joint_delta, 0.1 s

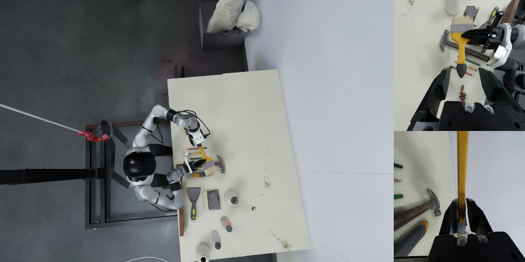R joints -74 -36 78 -34 23 78 -44, 347 -1 136, 94 33 -9, 14 -12 98, 13. L joints -103 74 -65 4 -57 52 -62, 317 98 195, 17 -62 -77, -95 -32 4, 51. Camera 283 -45 1360, 3 18 -98, 99 -11 1

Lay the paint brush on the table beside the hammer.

R459523555531468524485487 L495504505508505494503499
